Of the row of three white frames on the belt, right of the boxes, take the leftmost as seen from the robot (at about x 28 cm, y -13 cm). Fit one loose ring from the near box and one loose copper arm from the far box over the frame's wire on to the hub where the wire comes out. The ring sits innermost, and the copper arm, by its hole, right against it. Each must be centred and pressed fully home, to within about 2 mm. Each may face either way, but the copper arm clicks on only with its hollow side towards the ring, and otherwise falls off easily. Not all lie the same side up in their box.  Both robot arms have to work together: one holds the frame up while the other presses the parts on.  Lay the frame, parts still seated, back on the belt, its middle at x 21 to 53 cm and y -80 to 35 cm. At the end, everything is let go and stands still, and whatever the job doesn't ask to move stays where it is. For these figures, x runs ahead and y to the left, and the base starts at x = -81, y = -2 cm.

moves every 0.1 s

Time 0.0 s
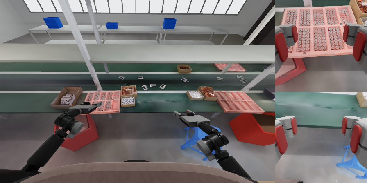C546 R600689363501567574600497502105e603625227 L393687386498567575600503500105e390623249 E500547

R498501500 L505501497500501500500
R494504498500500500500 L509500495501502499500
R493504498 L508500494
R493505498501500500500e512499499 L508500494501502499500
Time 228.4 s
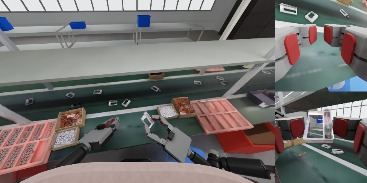C547 R516641315421484560560502580033e636614249 L460659326527556578593463494021e400622198 E500547

L492510498498497504500e523494488
L491511497498497504500
L491510497498498504500
L491509498498497504495
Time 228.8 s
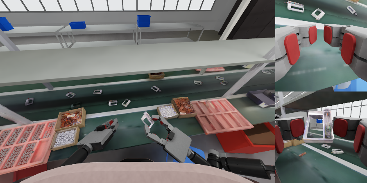C547 R516641315421484560560502580033e636614249 L457664325521560577595468499019e407620195 E500547

L492509498498497504495e520494491
L492510498498497504500e522492490
L491511498498497504500
L491510498498498504500
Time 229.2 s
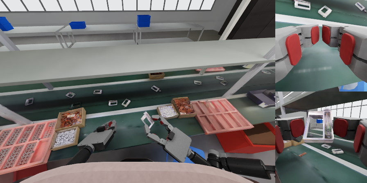C547 R516641315421484560560502580033e636614249 L453668324514563576597475504016e413618193 E500547

L491509498498497504500
L492509498499497504500e514495495
L492510498499497504500e513495496
L491512497498497504500
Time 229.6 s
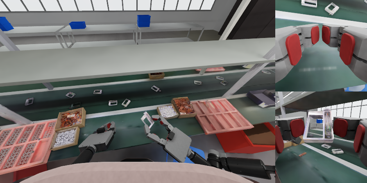C547 R516641315421484560560502580033e636614249 L449673323506566575598481509016e417617192 E500547

L492511498498498504500
L492510498498498504500
L493510498498497504500
L493510498499497503500
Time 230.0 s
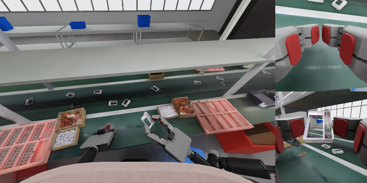C547 R516641315421484560560502580033e636614249 L446678322499568573598487513016e420616193 E500547

L494510499499498503500
L495511499499499504500
L495511500499498503500
L495512499498498503500
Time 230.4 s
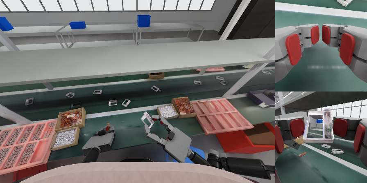C547 R516641315421484560560502580033e636614249 L444683321494569572598492516016e421617195 E500547

L497508499e496506507
L497507500500499502500e493507507
L497508500
L497509500499499502500
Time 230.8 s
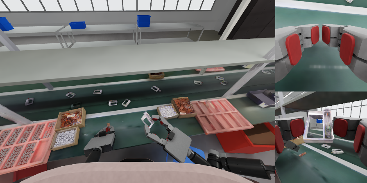C547 R516641315421484560560502580033e636614249 L443687321491570571598495518016e420618197 E500547

L497509500499498502500
L497507500500499502500
L498505499e496505506
L498504500499499501500e496506507
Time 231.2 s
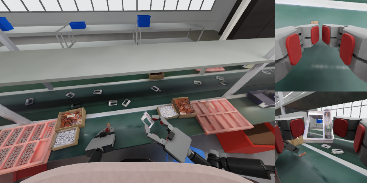C547 R516641315421484560560502580033e636614249 L441690320488570570598497519016e419619199 E500547

L499505501
L499504501500499501500
L498504499
L499504500
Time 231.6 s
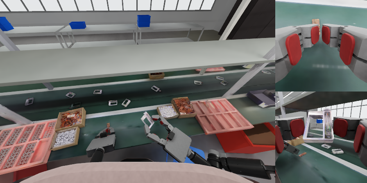C547 R516641315421484560560502580033e636614249 L441693320487570570598498521016e419620201 E500547

L499504500499500501500
L498503500
L498502500500499501500e497504505
L499502500e497505506
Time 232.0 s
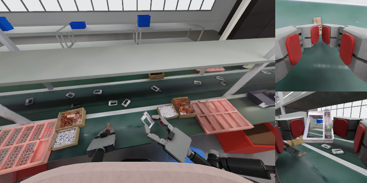C547 R516641315421484560560502580033e636614249 L440694320485571569598500522016e419621202 E500547

L500501501
L499502500
L499502500500500501500
hold
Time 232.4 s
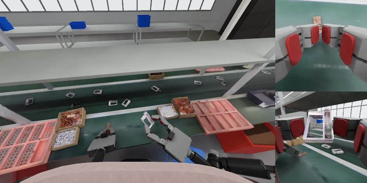C547 R516641315421484560560502580033e636614249 L440695320485571569598501521016e418621203 E500547

L500501500
L499502500500499501500
L499502500
L500501500
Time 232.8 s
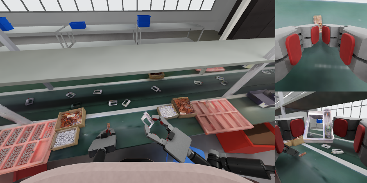C547 R516641315421484560560502580033e636614249 L440696320483571569598502522016e419622203 E500547

L499501500
L499502500e497504505
L499502500499500501500e498504505
hold
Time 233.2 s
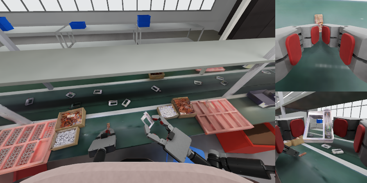C547 R516641315421484560560502580033e636614249 L439697320483571568597503522016e418622205 E500547

hold
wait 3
L500500501
L499501501
L499501502500499500500
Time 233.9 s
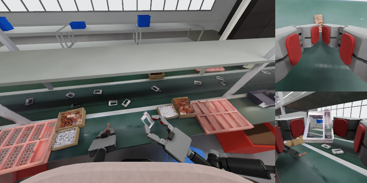C547 R516641315421484560560502580033e636614249 L440697320482571568597503522016e418622205 E500547

L499501502
L500500502
L499501502
L499501502
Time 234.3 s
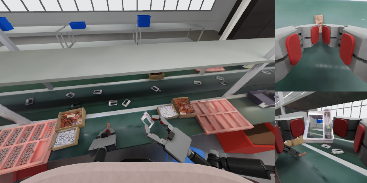C547 R516641315421484560560502580033e636614249 L439698321482571568597503523016e418622206 E500547

L499501502500499500500
hold
L499500502
L499501502e496503506
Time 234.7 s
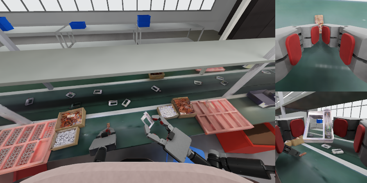C547 R516641315421484560560502580033e636614249 L439698322481571568597503524016e418623207 E500547

L499501502500499500500e496503506
L500500503
L500500502
L499501501
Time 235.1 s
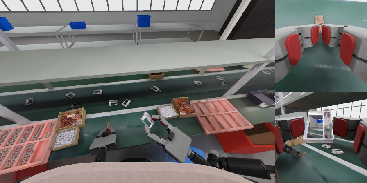C547 R516641315421484560560502580033e636614249 L439699323481571568597503524016e418623208 E500547

L499501502
L499501502501499500500
L499501502
L499501502
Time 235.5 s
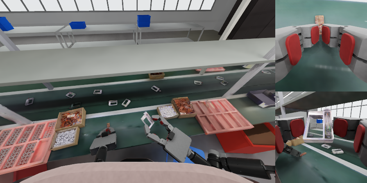C547 R516641315421484560560502580033e636614249 L438699323480570568597503525016e418624209 E500547

L500501502
hold
L499501501
L499502501
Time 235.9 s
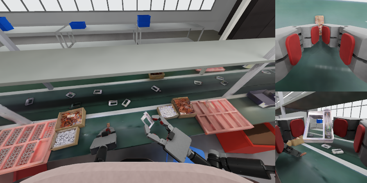C547 R516641315421484560560502580033e636614249 L438700324480570568597503525016e417624210 E500547

L500502500
L500502500
Le497502506
L500501500e497502506
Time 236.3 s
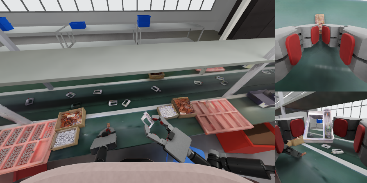C547 R516641315421484560560502580033e636614249 L438701324480570568597502525016e417624210 E500547

L501502501
L500502501
L500500500
L500500500
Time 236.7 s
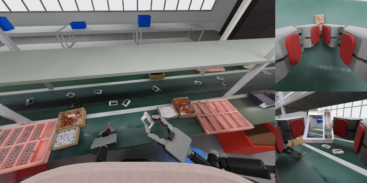C547 R516641315421484560560502580033e636614249 L438701324480570568597502525016e416625211 E500547

hold
L500499500
L500498499
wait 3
L498501502
L497501504
L497500506
L497500508
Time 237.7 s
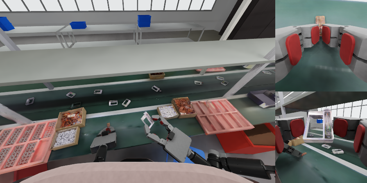C547 R516641315421484560560502580033e636614249 L437701326480570568597503525016e416625212 E500547

L497500509
L497500510
L500500500500500500500 B500500500
L500500500500500500500
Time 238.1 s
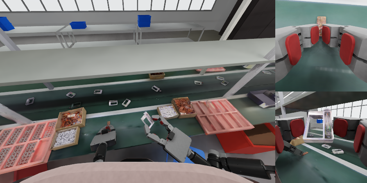C547 R516641315421484560560502580033e636614249 L437701328480570569597503525016e416625213 E500547

L502503495
L501499496
L502503491
L502501494
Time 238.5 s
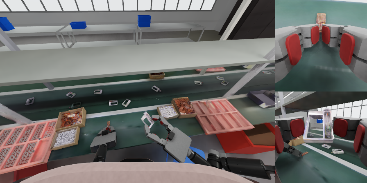C547 R516641315421484560560502580033e636614249 L437701326480570568597503525016e416625212 E500547

hold
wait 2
L500498500
L499498501
L500498501
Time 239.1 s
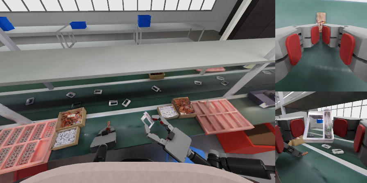C547 R516641315421484560560502580033e636614249 L437701326480570568597503525016e416625212 E500547

L500499501
L499499502
L499499503
L500500503
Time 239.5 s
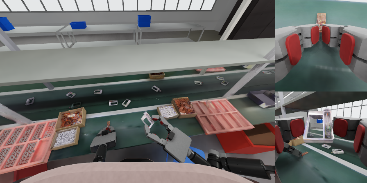C547 R516641315421484560560502580033e636614249 L437701326480570568597503525016e416625212 E500547

L500500502
L499499502
L499499503
L500500503499501500500
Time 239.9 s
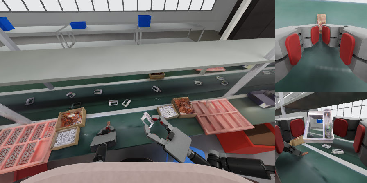C547 R516641315421484560560502580033e636614249 L437701327481571568597503524016e416625213 E500547

hold
L499499502
L499499502
L500499502
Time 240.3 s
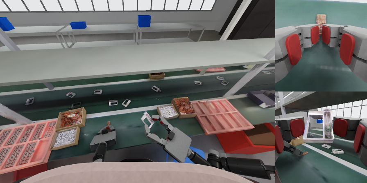C547 R516641315421484560560502580033e636614249 L437701328481571568597503524016e416625214 E500547

L500499503e495502504
L499500503e494502504
L499499503
L499499503
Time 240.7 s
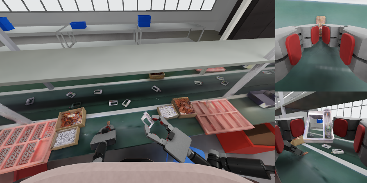C547 R516641315421484560560502580033e636614249 L437701329481571568597503524016e415626215 E500547

L500500503501501500500
hold
L499500501
L499499502
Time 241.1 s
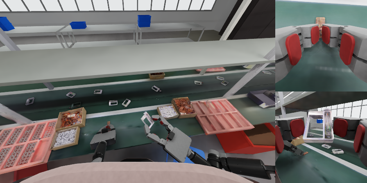C547 R516641315421484560560502580033e636614249 L437701330482571568597502523016e414626215 E500547

L499499502
L499500502
L500500503
L500499503
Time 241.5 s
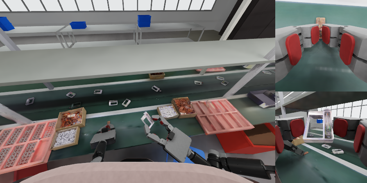C547 R516641315421484560560502580033e636614249 L436701331482571569597502523016e414626216 E500547

L500500500
L500500500
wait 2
L500498500
L500497499
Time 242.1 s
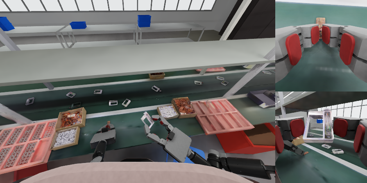C547 R516641315421484560560502580033e636614249 L436701331482570569597503523016e414626216 E500547

L501496498502500500500
L501494497504500501500
L500495497508501503500
L501497497512501503500
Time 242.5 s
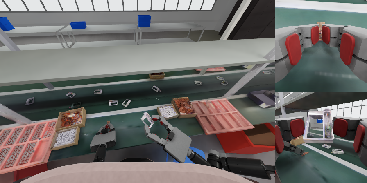C547 R516641315421484560560502580033e636614249 L436698330480563575597502524016e412626214 E500547

L501500496511502504500
L501500497509502504500
L500499498508501503500e500499500
L500499498506501502500e502499499
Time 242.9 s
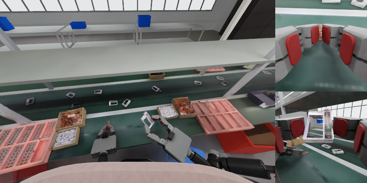C547 R516641315421484560560502580033e636614249 L437698329479551584597503522016e409627214 E500547

L500499498507500502500
L501499498509500502500
L501501498508501503500
L501500500506501502500
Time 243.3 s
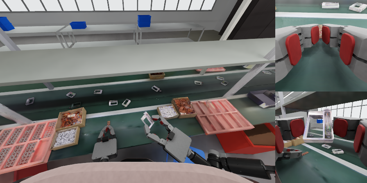C547 R516641315421484560560502580033e636614249 L437698327478540589597503522016e411627218 E500547

L501500499506501502500
L500499499508501502500
L500501499506501502500
hold
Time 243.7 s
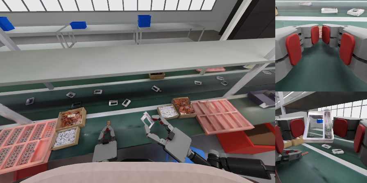C547 R516641315421484560560502580033e636614249 L437699327479532592598504521016e415627224 E500547

L501500501
hold
Le504499505
Le503499504
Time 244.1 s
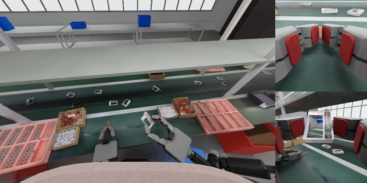C547 R516641315421484560560502580033e636614249 L437699327478532592598503522016e415627225 E500547

L501499501
hold
hold
hold
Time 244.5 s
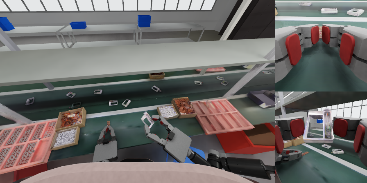C547 R516641315421484560560502580033e636614249 L437699327478532592598503522016e415627225 E500547

hold
hold
hold
L500500500
L500502500
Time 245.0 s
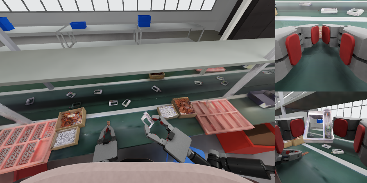C547 R516641315421484560560502580033e636614249 L437699327479532592598504521016e416627226 E500547

L500502500e506498507
L501501500
L501502500e507498505
Le507498505
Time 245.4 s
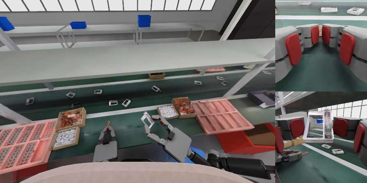C547 R516641315421484560560502580033e636614249 L437700327479532592598504521016e416627227 E500547

L500501500
L500501501e507498505
L500501501e507498505
L500502500e507497505
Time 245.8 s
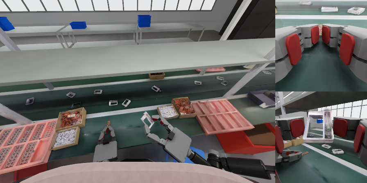C547 R516641315421484560560502580033e636614249 L437701327479531593598504521016e417627228 E500547

Le508497506
hold
hold
hold
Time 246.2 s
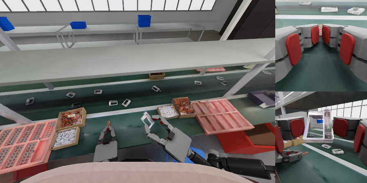C547 R516641315421484560560502580033e636614249 L437701327478531592598503522016e417627229 E500547

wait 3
L499500501
L498500502
L498500502
hold
L499499501
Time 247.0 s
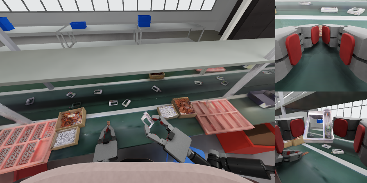C547 R516641315421484560560502580033e636614249 L437701328479531593598503521016e417627229 E500547

L499499502
Le506498504
L499500502e506498504
L500499502e506498503
